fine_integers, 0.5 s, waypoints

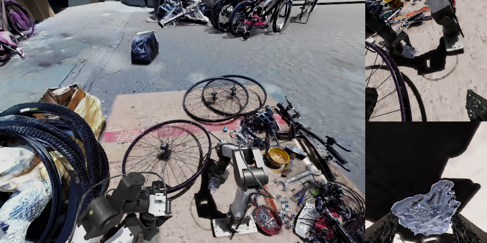R 223 -191 14, -27 25 -93, -69 -72 0, 58. L 63 58 275, 13 -78 -62, -95 9 -31, 93. Camera -119 8 894, 69 -5 -72, -9 -100 -2
22313,-19059,1412,-27427,11042,5287,5840,6263,5771,27472,15405,-19724,10664,9337

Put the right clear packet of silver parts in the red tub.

18058,-21685,4412,-29073,6484,5030,5178,6316,5849,27556,15453,-19766,10688,9400
